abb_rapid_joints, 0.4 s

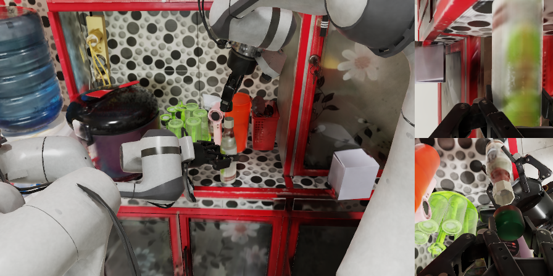R joints 44 3 -24 -120 21 132 -68, 545 4 275, 9 30 -95, -96 27 -1, 35. L joints 68 96 -75 -141 -27 197 128, 549 -14 99, 47 -84 -28, 87 50 -1, 52. Camera -317 -4 709, 84 6 -54, 6 -100 -2
T_ROB_R: MoveAbsJ [44.2,2.7,-24.1,-119.7,21.0,132.0,-68.3], vmax, fine, tool0;
T_ROB_R: g_MoveTo 35.3;
T_ROB_L: MoveAbsJ [68.0,96.3,-75.0,-140.9,-27.0,197.1,128.3], vmax, fine, tool0;
T_ROB_L: g_MoveTo 52.3;

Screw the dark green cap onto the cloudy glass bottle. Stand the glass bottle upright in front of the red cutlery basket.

T_ROB_R: MoveAbsJ [44.1,3.7,-24.1,-118.7,21.7,131.6,-69.0], vmax, fine, tool0;
T_ROB_R: g_MoveTo 0.1;
T_ROB_L: MoveAbsJ [67.9,95.2,-74.9,-141.3,-26.8,197.6,127.5], vmax, fine, tool0;
T_ROB_L: g_MoveTo 12.1;
